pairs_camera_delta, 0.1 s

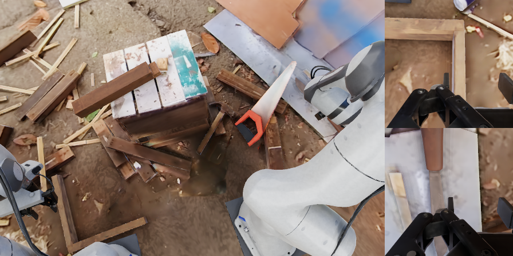R 558 -65 1124, 7 23 97, -84 54 -7, 59. L -539 314 979, 19 75 63, -93 34 -14, 65. Camera 1187, 0 -32 -95

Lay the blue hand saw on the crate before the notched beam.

R: position x=-81 y=+19 z=-8 rotation rx=+0.3 ry=+4.0 rz=-0.4 grip=+1 | L: position x=-14 y=-57 z=-51 rotation rx=+0.7 ry=+1.0 rz=-0.2 grip=+1
